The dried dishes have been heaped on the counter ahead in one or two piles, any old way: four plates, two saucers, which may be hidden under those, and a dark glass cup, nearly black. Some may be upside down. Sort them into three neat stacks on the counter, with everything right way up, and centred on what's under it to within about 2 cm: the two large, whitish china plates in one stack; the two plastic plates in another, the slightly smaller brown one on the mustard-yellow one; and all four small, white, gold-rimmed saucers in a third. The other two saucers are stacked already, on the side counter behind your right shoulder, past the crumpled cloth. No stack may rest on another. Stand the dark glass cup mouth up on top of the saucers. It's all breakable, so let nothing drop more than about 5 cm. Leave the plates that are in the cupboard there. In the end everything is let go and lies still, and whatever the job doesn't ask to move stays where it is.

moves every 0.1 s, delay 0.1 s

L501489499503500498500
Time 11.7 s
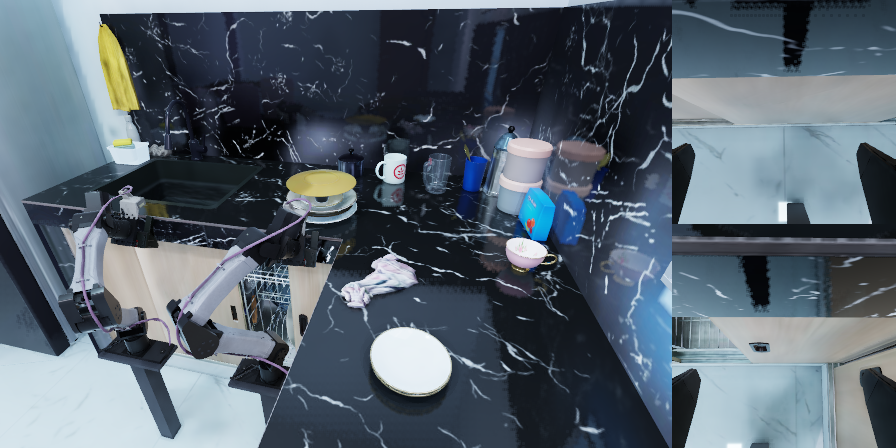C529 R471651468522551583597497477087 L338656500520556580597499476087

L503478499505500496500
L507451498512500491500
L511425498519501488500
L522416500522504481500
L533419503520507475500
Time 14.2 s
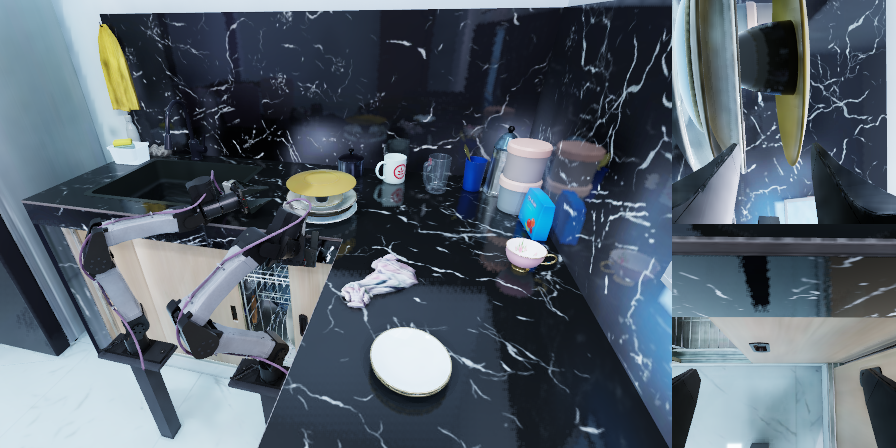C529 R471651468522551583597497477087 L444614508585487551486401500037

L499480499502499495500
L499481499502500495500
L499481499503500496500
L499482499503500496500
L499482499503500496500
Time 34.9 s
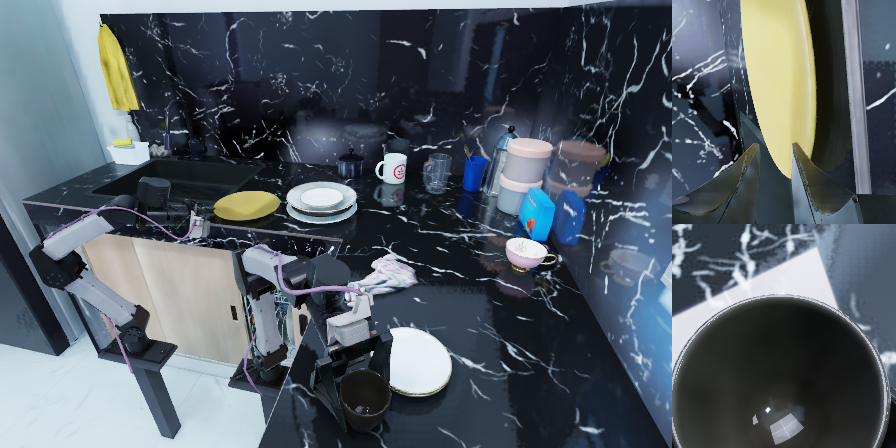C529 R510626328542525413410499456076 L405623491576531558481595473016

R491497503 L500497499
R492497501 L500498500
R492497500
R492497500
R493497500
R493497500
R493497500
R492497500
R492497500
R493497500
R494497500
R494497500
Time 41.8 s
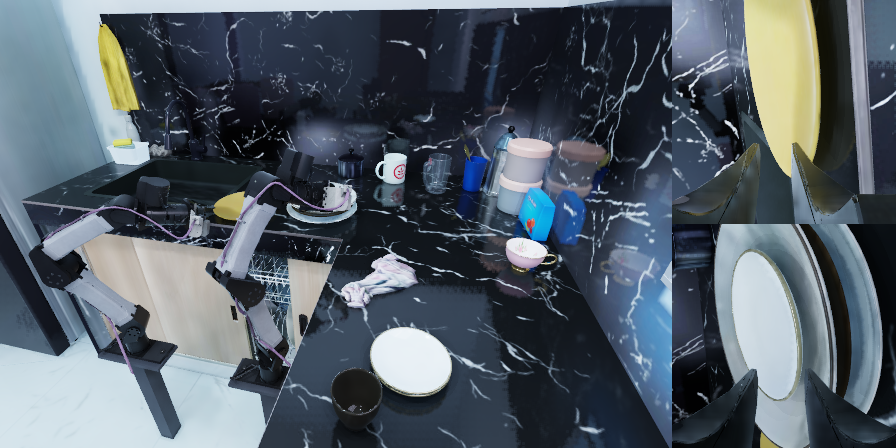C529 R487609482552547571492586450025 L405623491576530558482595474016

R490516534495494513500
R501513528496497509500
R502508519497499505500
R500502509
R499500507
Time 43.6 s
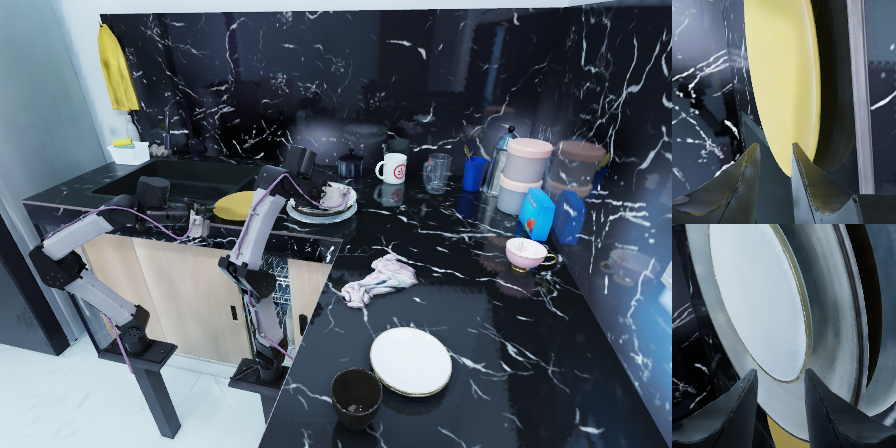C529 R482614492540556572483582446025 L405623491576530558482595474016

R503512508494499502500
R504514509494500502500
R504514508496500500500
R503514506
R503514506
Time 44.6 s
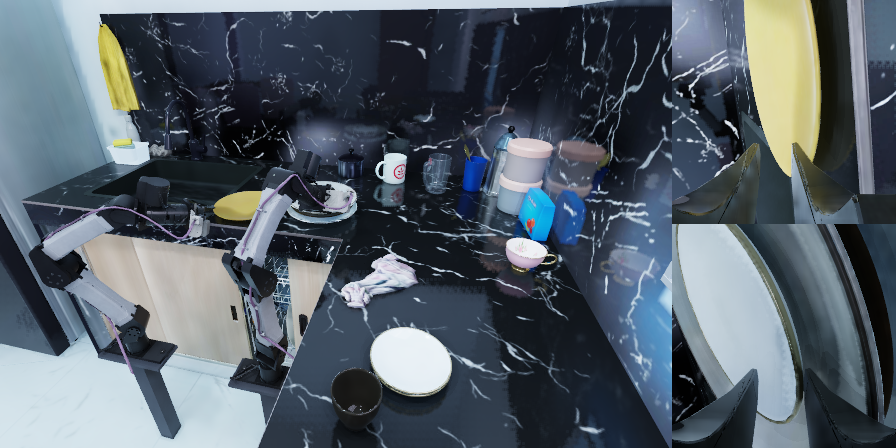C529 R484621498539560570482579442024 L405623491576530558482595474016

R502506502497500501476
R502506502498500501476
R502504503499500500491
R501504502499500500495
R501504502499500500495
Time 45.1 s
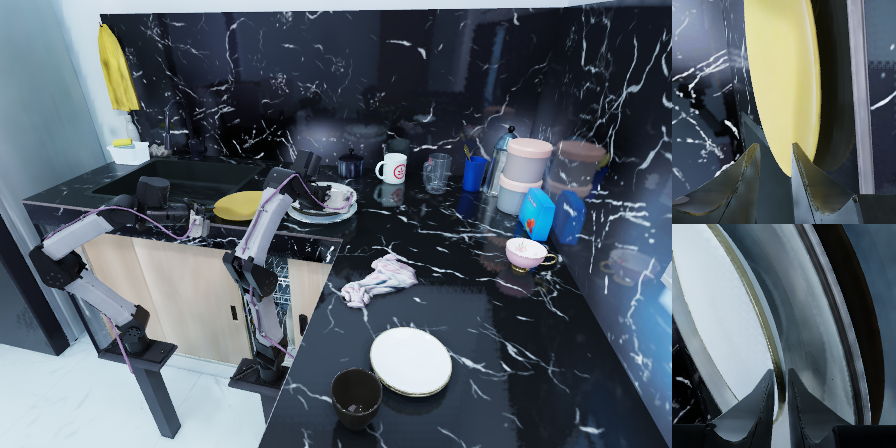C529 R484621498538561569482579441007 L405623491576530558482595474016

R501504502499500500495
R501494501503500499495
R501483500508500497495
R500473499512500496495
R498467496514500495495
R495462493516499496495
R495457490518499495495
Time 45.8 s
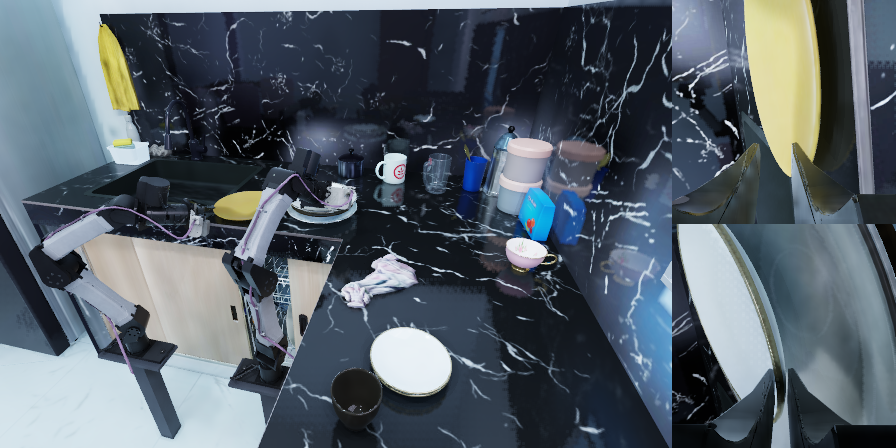C529 R485616500541554574485584447007 L405623491576530558482595474016

R494465491514499497495
R493473492510499498495
R494484495507498499495
R495490497505498500495
R496494498505499500495
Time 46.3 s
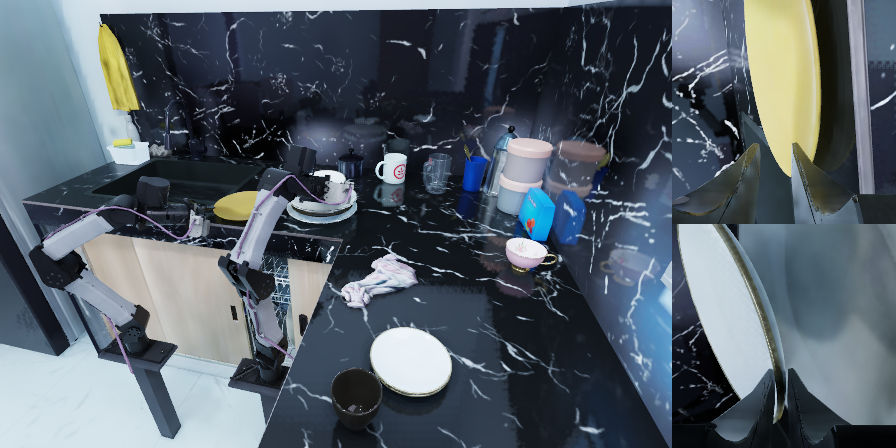C529 R485609499543545578488589456007 L405623491576530558482595474016

R497498498504499500495
R497500498504499500495
R497497497504499500495
R496494496504499500495
R495491496504499499495
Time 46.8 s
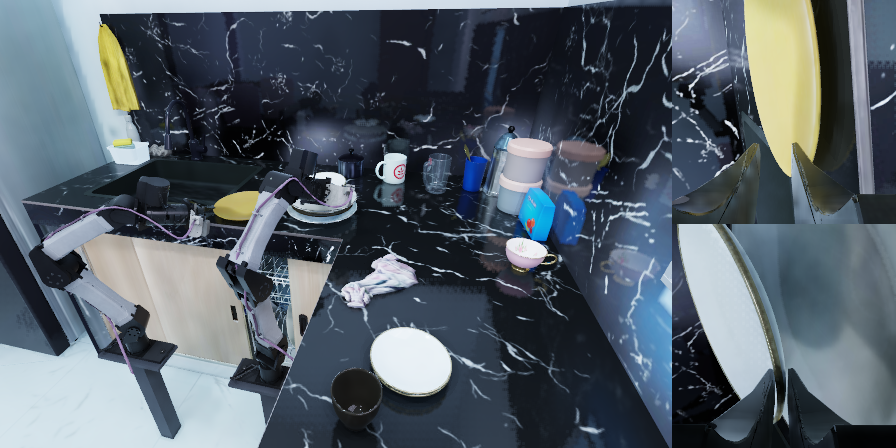C529 R485612500543545578487589456007 L405623491576530558482595474016

R495491495504499499495
R496491495504499499495
R497491495504499499495
R496491495504499499495
R496491496504499499495
R496491496504499499495
R496491496504499499495
R496491495504499499495
R496491495504499499495
R496492496504499500495
R497494497503499500495
R497496498
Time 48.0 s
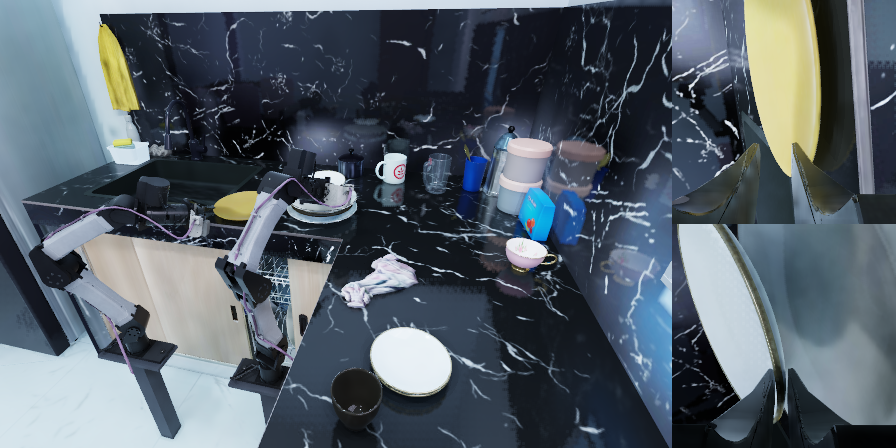C529 R485611500543543579488590457007 L405623491576530558482595474016

R497496498
R497496498
R497495498
R498495498
R498495498
R497495498
R497495498
R497495498
R498495498
R508496493502503500495
R519496488502507500495
R541497473500515501495
R556498462500521501495
R563498452499525501495
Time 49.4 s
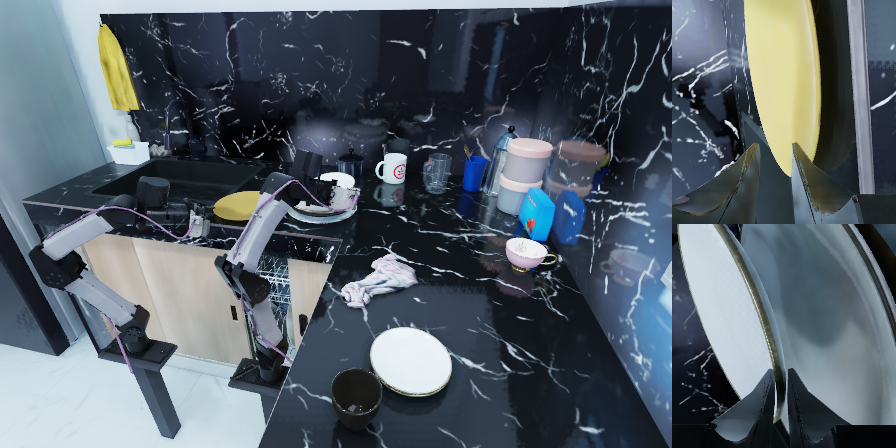C529 R494611494552544573482589459007 L405623491576530558482595474016

R563497449499526500495
R559499445499525500495
R555499441499525500495
R548499435499524500495
R542499432499524500495
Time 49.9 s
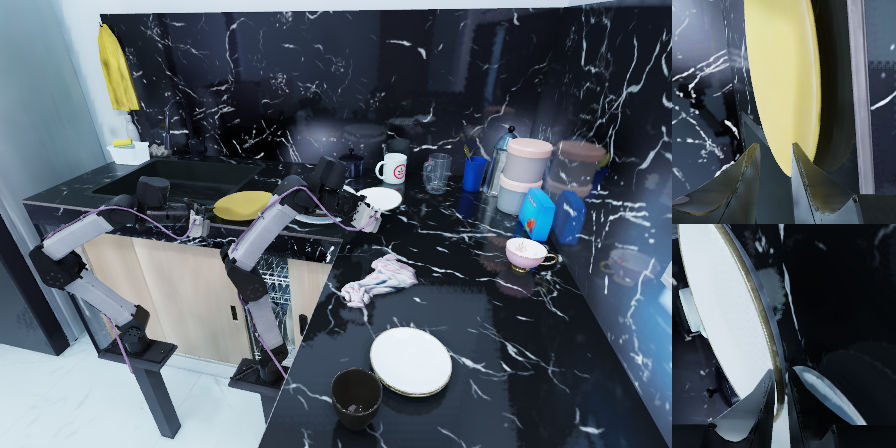C529 R521612469576546545464588470007 L405623491576530558482595474016

R535499427499524500495
R530499425499523500495
R522499422498523500495
R517499421498523500495
R508499420499524500495
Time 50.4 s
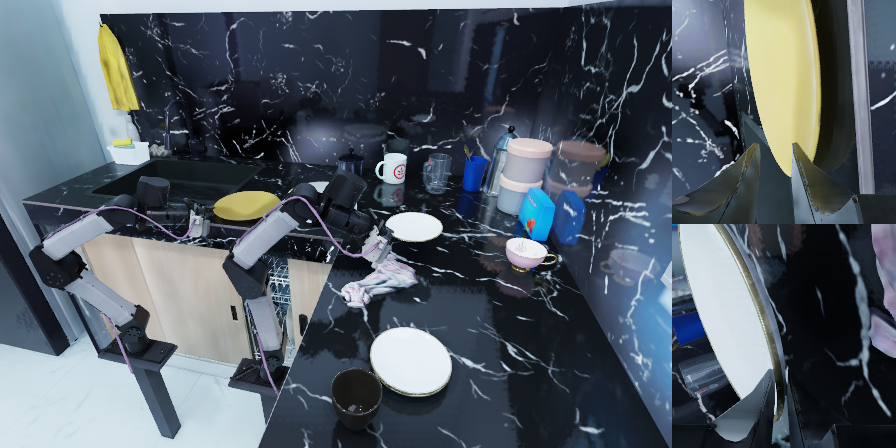C529 R535613434587548511454587486006 L405623491576530558482595474016

R503499418499524500495
R494500418499524501495
R488500418499524501495
R480503421500523503495
R475504423500523504495
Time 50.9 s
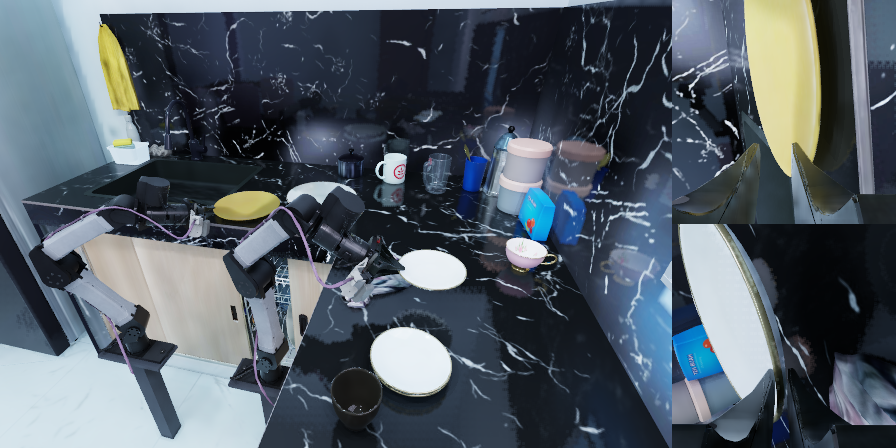C529 R533614397583550475450586506006 L405623491576530558482595474016

R469507427501522506495
R467510429502522507495
R471509445502517506495
R477506460502512504495
R488501480500505502495
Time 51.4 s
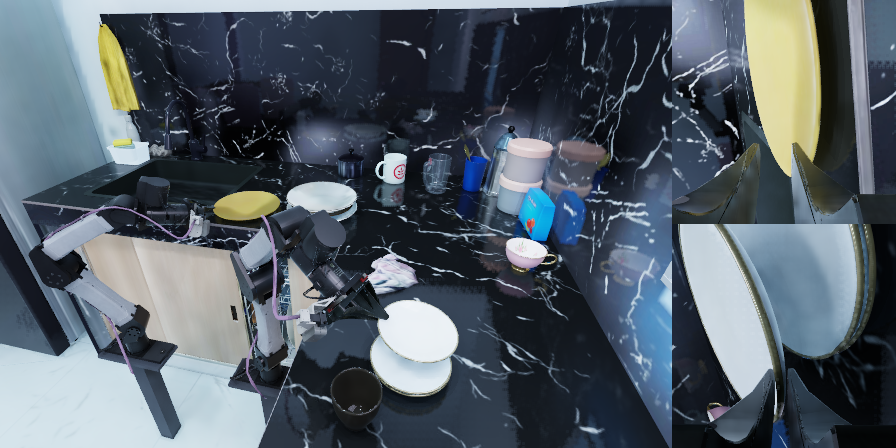C529 R519619368565559452447580528006 L405623491576530558482595474016

R495498491
R499497498
R500497499
R500497499
R500497499
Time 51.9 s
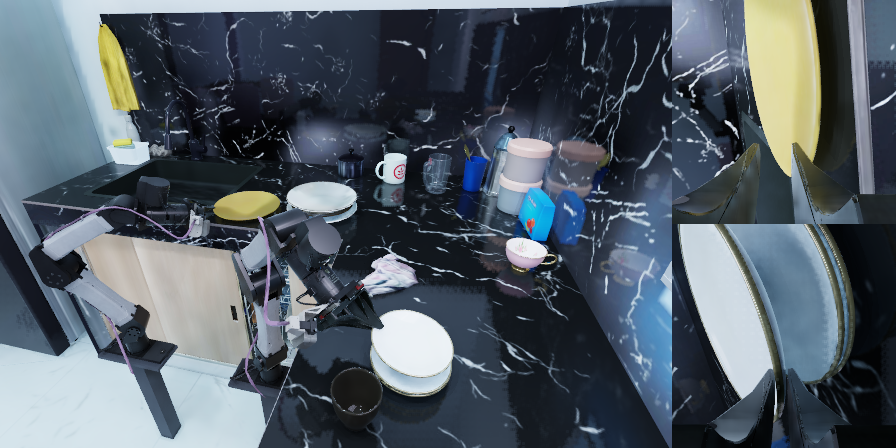C529 R517619365562560450447580530006 L405623491576530558482595474016

R500498499
R500498499
R500498499
hold
R500498499
R500498499
R500498499
R503505498
R505511496
R505516497
R503516501
R500509504
R497506505
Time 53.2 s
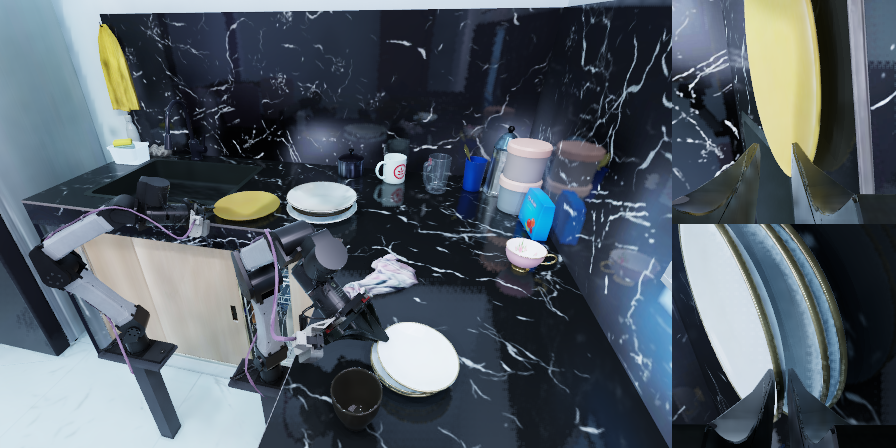C529 R520624362562560450447580530006 L405623491576530558482595474016

R497505505
R498505503
R499504502500500500514
R499503502500500500513
R499503502501500501510
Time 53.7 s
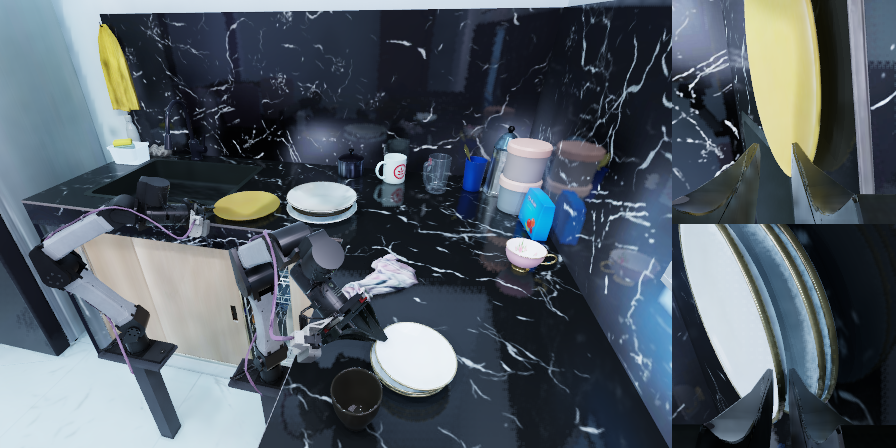C529 R519625362563559449448580529013 L405623491576530558482595474016

R499502502
R499502502
R499502502
R494497505
R489493507
R485486508
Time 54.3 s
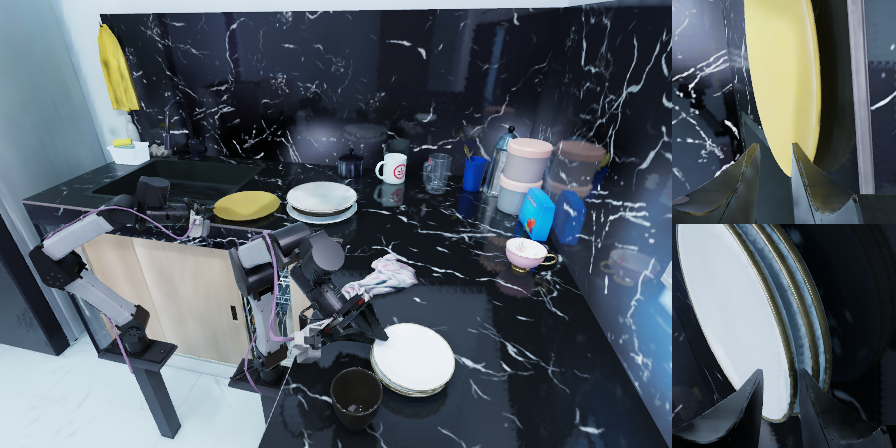C529 R518625363562560450447580530019 L405623491576530558482595474016

R483483508
R485481513499497499500
R489482517499494500500
R507489538499485500500
R524495555499476500500
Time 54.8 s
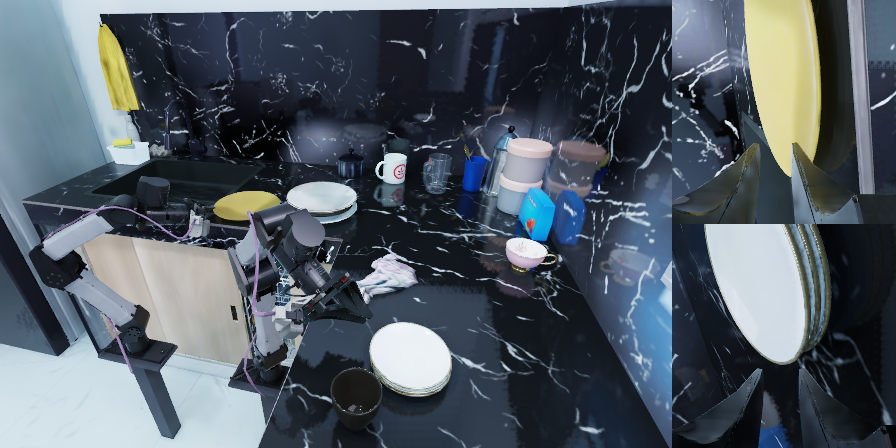C529 R512617370564558450448581528019 L405623491576530558482595474016

R530500576500469501500
R525498588499466500500
R514496593499466499500
R505497593499466499500
R495501590499466501500
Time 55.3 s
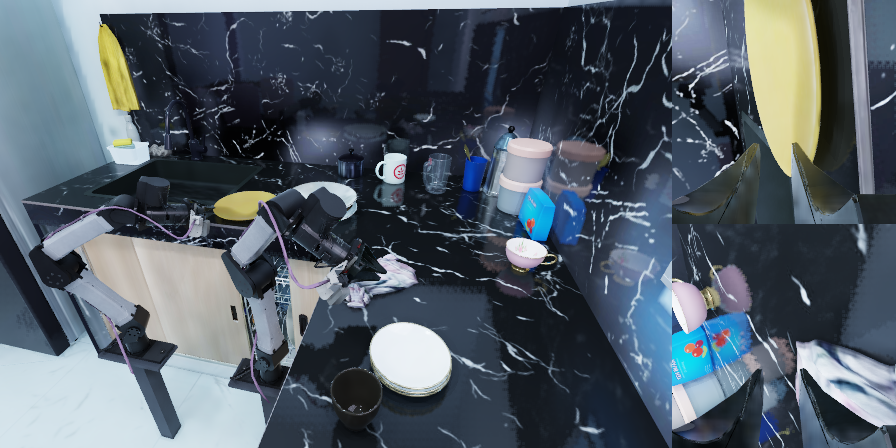C529 R523614402581556481444583503019 L405623491576530558482595474016

R489504587500466502500
R481505582500466502505
R474504580499466501505
R464504575499466501500
R458504571499466501500
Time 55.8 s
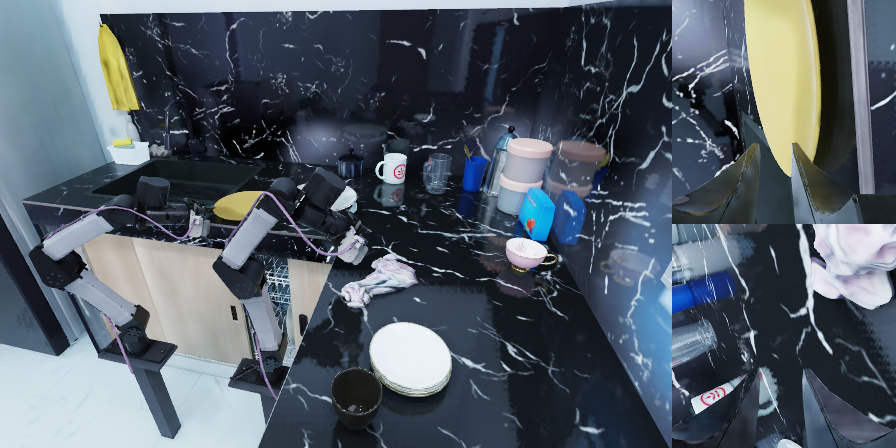C529 R517612438582554521451584476023 L405623491576530558482595474016

R451504564499467501500
R448504559499466501500
R443504551499466501500
R440504545499466501500
R440505537499468501500
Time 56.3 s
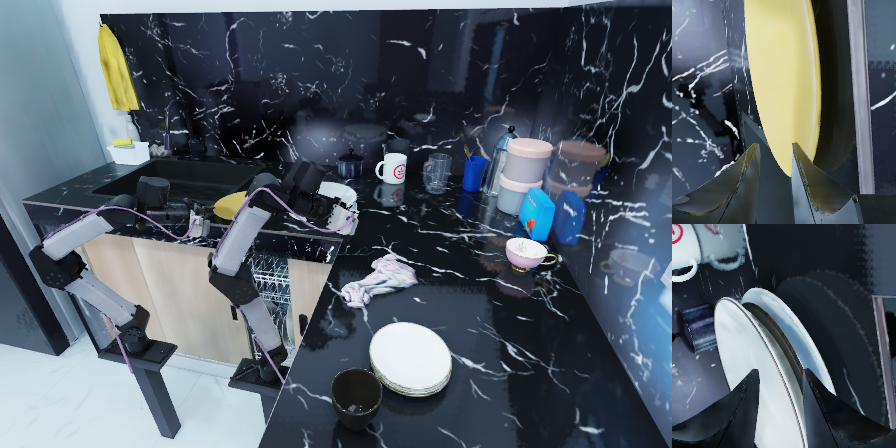C529 R497611465564552557470585457023 L405623491576530558482595474016

R442506531499470501500
R462513528498479501500
R482518527498488501500
R498517518498496502500
R504515507496501503500
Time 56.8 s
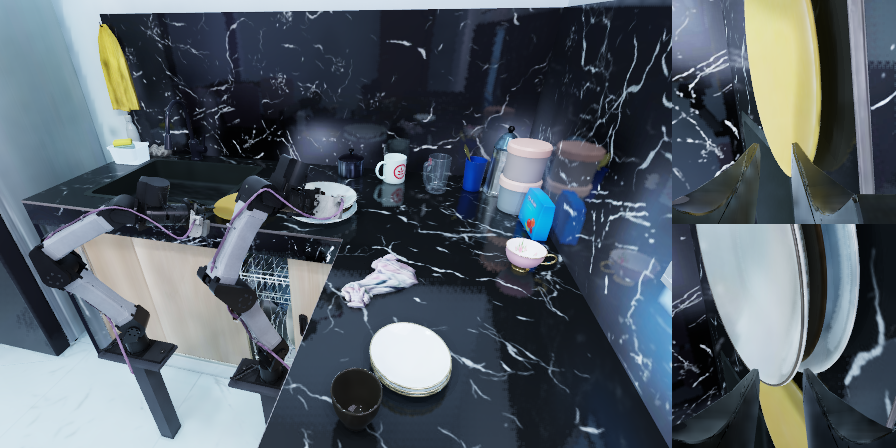C529 R478612478541549577488586451023 L405623491576530558482595474016

R504509501497503502500
R502506500
R502506500
R502506500
R502506500
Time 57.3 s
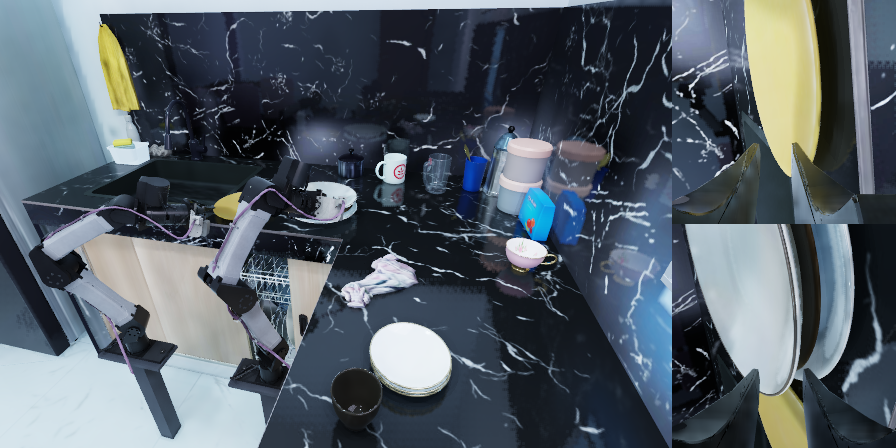C529 R479614479541551576487586450023 L405623491576530558482595474016

R502506500
R501505500
R501504500
R501504500
R501504500
R501504500
R501504500
R501504500
R501504500
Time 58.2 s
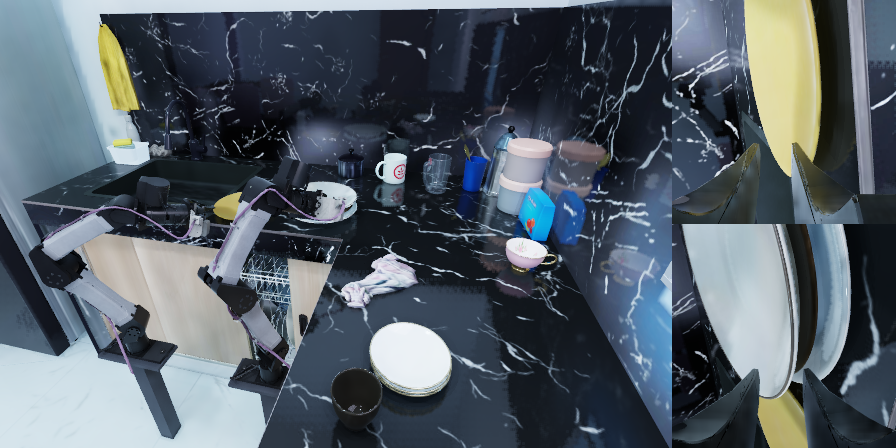C529 R479614479541551575486585449023 L405623491576530558482595474016

R500503500
hold
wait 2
R501506508
R503510516
R505512516
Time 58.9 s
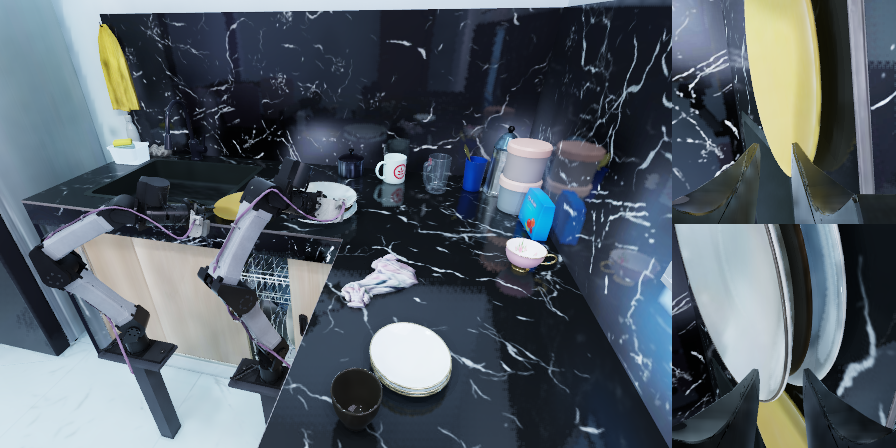C529 R479616481541552575486585449023 L405623491576530558482595474016

R507513512
R506510512
R505506514
R505504510
R506505510
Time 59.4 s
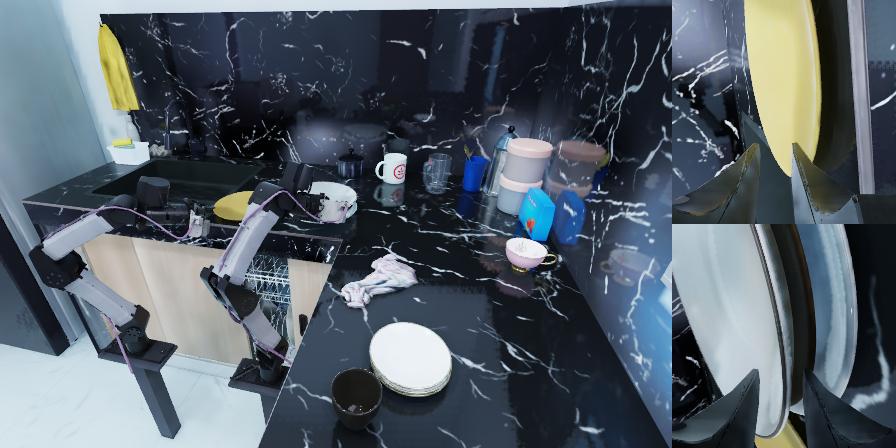C529 R481620487540553575486584448023 L405623491576530558482595474016

R506504511
R506505512
R506505511
R505507507499501500495
R504508503498501501495
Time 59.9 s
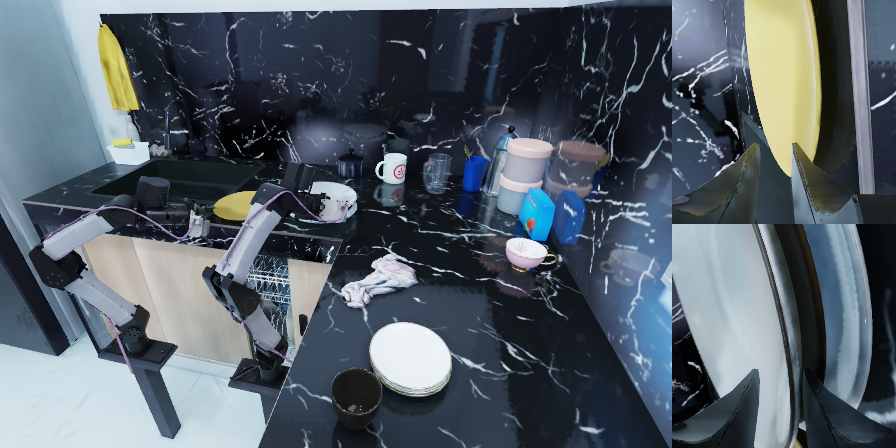C529 R481622491541552575486585449022 L405623491576530558482595474016

R503508499498500501488
R502508497498500500491
R501506497499500500487
R501503498499500500492
R501502499499500500495
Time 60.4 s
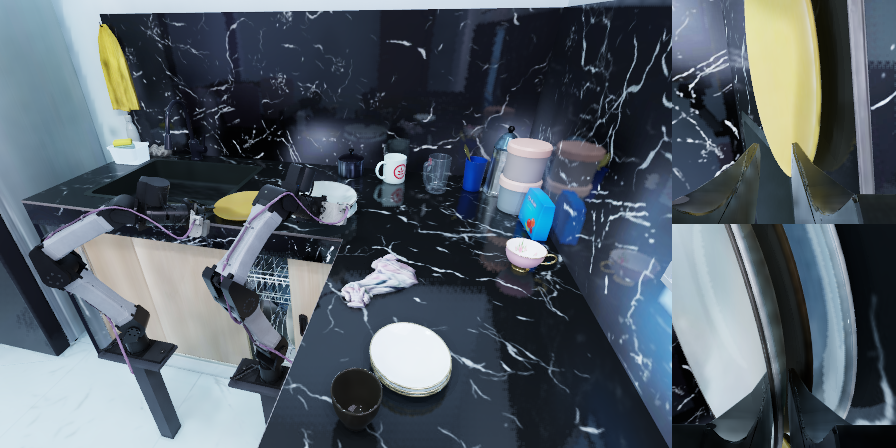C529 R481624491541553574485584448007 L405623491576530558482595474016

R501502499499500500495
R501502499499500500495
R502502499
R502502499
R502502499
R502502499
R502502498
R501502499
R501502499
R501501499
R501502499
R501502499
hold
R501502499
R501502499
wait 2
R500490498503500498495 L508499504487495491500
R499479497507501497495 L517498507474490482500
R497465495511501496495 L525496509463486474500
R495450493515502494495 L526498509458485470500
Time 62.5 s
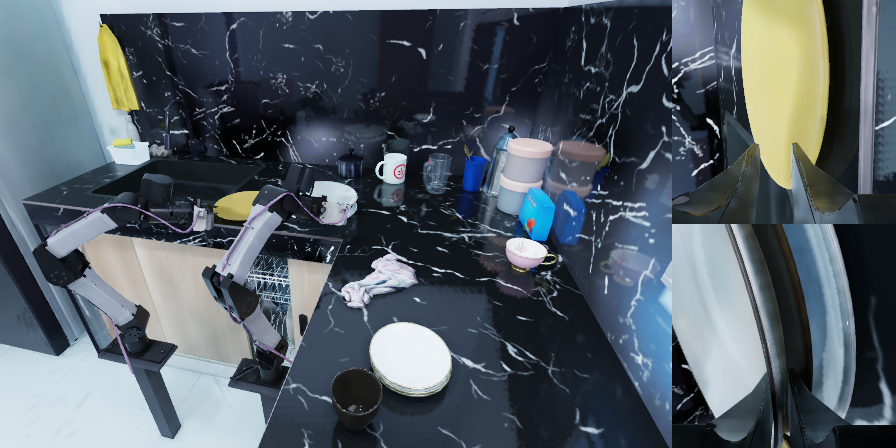C529 R482624490541553574485584448007 L408622493575531558493592461016

R494444493516501493495 L526498508455484468500
R493441494516501492495 L526497507454484467500
R495445495515501494495 L528497506453483466505
R498449496514501494495 L529498505453483466505
R513457501512505495495 L529498504453483466505
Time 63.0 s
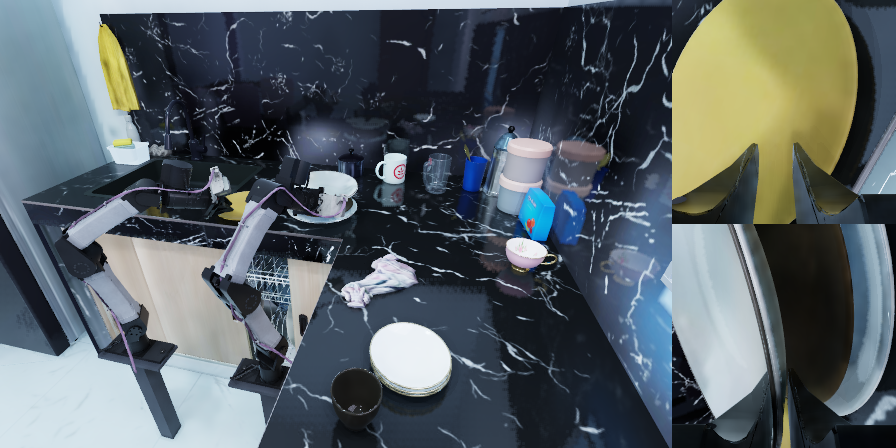C529 R482614488544548576488587452007 L419621497575533558535555424019

R525464505511508496495 L529497504453483467500
R539471507510511496495 L529497505453483467500
R548474506509513496495 L530496505453482467500
R552472503511513495495 L530497505453482467500
R552470500512513493495 L530497504453482467500
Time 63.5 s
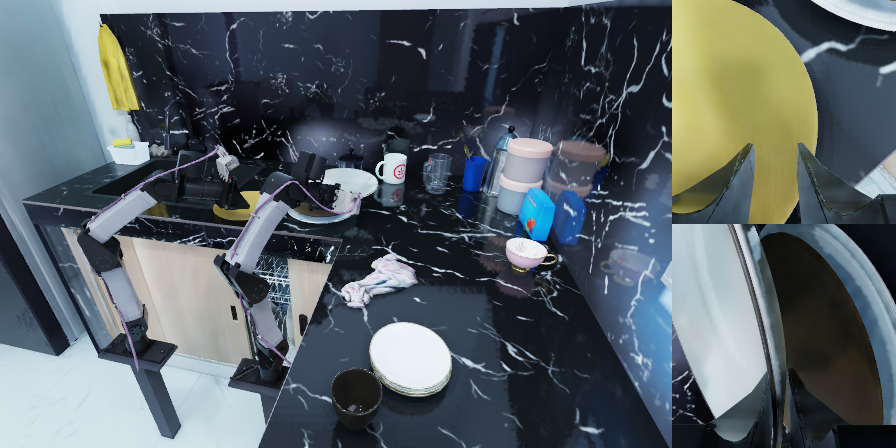C529 R498614490554548569481587454007 L430620501575534557563489423022

R551471496511513493495 L530497505453481468500
R550475493509512493495 L531495506453481468500
R551482491507512495495 L530495506453481468505
R551485491506512496495 L530496507453480468505
R543488491505510496495 L530496507455481470500
